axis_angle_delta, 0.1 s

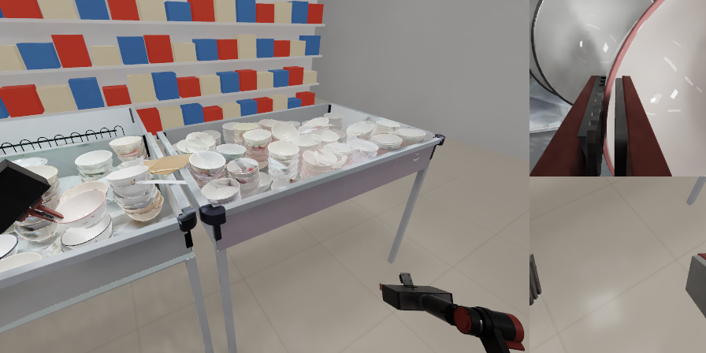R 615 -409 -115, 75 -1 -67, -2 -100 -1, 70. L 603 531 175, 43 -35 -83, 56 -61 55, 4. Base. Camera 100 -2 582, 87 0 -50, 0 -100 0

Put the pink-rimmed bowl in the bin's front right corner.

right position: 0.0 0.0 0.0
left position: -0.7 -3.0 2.3; rotation: -0.66 0.45 -0.60 0.1; gripper: 0.0
